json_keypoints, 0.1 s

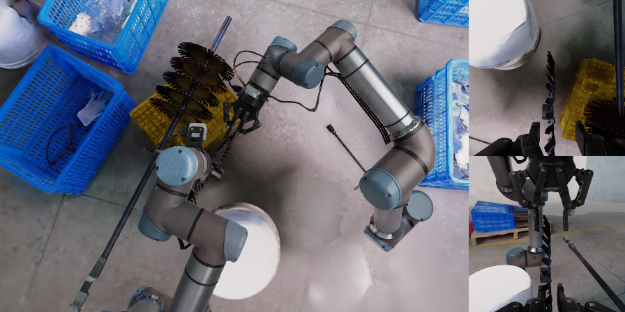R 489 54 462, -48 81 -34, 86 50 -1, 15. L 439 150 520, 10 -18 -98, 86 50 0, 45. Camera 278 141 1463, 15 -7 -99, -44 -90 0
{"right": {"points": [546.4, -43.4, 503.0, 474.2, 45.1, 462.3, 504.5, 62.8, 461.9]}, "left": {"points": [426.2, 172.2, 637.7, 466.9, 166.8, 520.3, 410.8, 134.1, 520.3]}}

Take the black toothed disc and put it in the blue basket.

{"right": {"points": [548.3, -44.1, 503.3, 482.4, 48.0, 462.2, 499.8, 58.1, 462.0]}, "left": {"points": [426.3, 170.6, 630.5, 449.5, 154.9, 513.2, 428.2, 142.6, 513.2]}}
